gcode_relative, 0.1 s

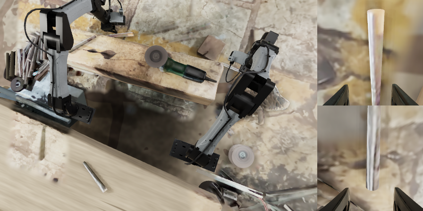R 484 -422 -72, 5 -5 -100, 99 -10 5, 45. L 499 312 -83, 8 -19 -98, -94 -35 0, 44. Camera 93 -202 872, 7 14 -99, 34 -93 -10

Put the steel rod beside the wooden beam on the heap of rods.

T1 G91 G1 X0.0 Y0.0 Z0.0 A0.0 B0.0 C0.0 S44.4
T2 G91 G1 X0.0 Y0.0 Z0.0 A0.0 B0.0 C0.0 S44.4
